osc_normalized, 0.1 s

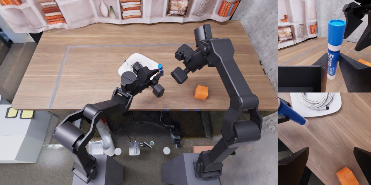R 406 -172 201, 34 25 -91, 69 -72 6, 71. L 401 -71 196, 61 -79 -3, -79 -61 -1, 13. Camera -23 29 775, 48 -1 -88, -1 -100 0

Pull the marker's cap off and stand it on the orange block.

[-0.024, 0.106, 0.087, 0.004, -0.053, 0.190, -0.67, 0.000, 0.000, 0.000, 0.000, 0.000, 0.000, 1.00]
